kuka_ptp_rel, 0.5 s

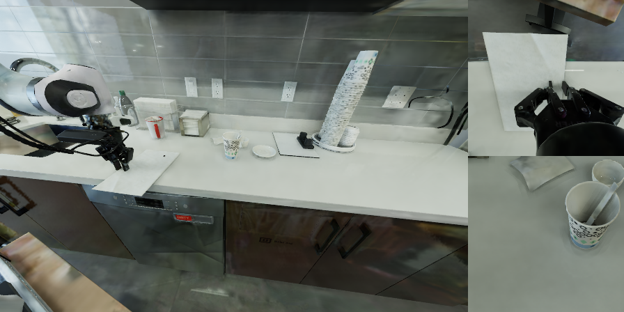R joints 2 -3 16 -149 0 143 1, 399 128 18, -7 -3 -100, -29 96 -1, 30. Camera 161 -459 374, 78 32 -53, 40 -92 3

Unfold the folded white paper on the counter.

PTP_REL {A1 -0.35, A2 0.00, A3 0.38, A4 0.08, A5 0.11, A6 -0.10, A7 0.10}
GRIP(0.0)
